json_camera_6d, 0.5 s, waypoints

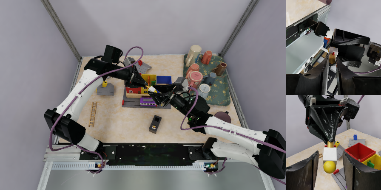R 47 -25 648, -79 -61 6, 53 -63 56, 41. L 11 -48 658, 90 22 37, 42 -63 -65, 12. Camera 863, -3 -50 -87
{"right": {"position": [0.047, -0.025, 0.648], "rotation": [0.308, -0.472, -0.826, 0.531, -0.635, 0.561], "gripper": 0.041}, "left": {"position": [0.011, -0.048, 0.658], "rotation": [-0.093, -0.745, 0.660, 0.420, -0.631, -0.653], "gripper": 0.012}}

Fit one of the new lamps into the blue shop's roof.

{"right": {"position": [0.047, -0.024, 0.651], "rotation": [0.300, -0.482, -0.823, 0.533, -0.631, 0.564], "gripper": 0.042}, "left": {"position": [0.011, -0.048, 0.658], "rotation": [-0.093, -0.745, 0.660, 0.420, -0.631, -0.653], "gripper": 0.000}}
